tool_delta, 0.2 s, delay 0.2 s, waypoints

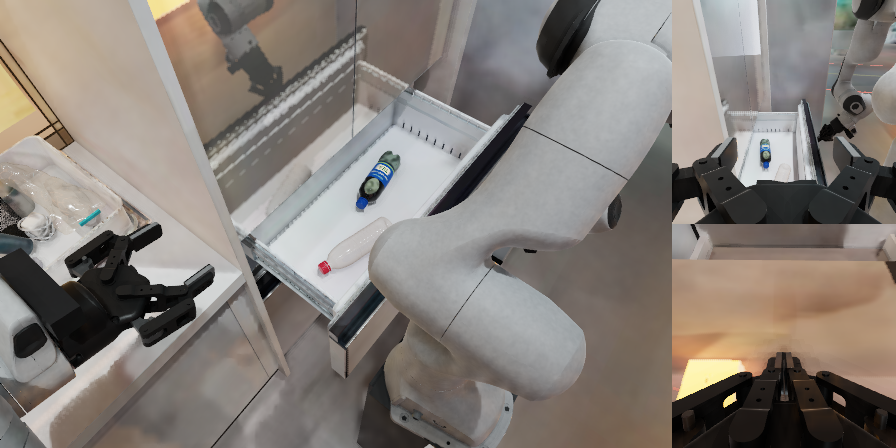R 326 916 610, -54 71 45, -63 1 -77, 1. L -186 454 253, 60 26 76, 79 0 -62, 85. Camera 1098, -1 84 54, 100 1 0

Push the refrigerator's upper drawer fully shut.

R462505550496502497499 L499500500500499500501
